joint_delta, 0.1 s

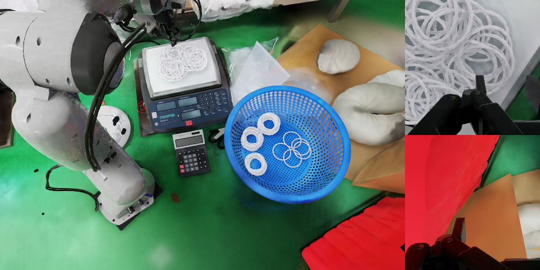R joints -4 -63 -6 -160 -3 126 -9, 348 -361 399, 48 -2 -88, -1 100 -3, 89. L joints 1 1 32 -127 -4 130 40, 456 587 221, 5 -2 -100, 10 99 -1, 48. Camera 55 3 963, 26 27 -93, 71 -71 0

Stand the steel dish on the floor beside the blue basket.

L516434530503513417514501
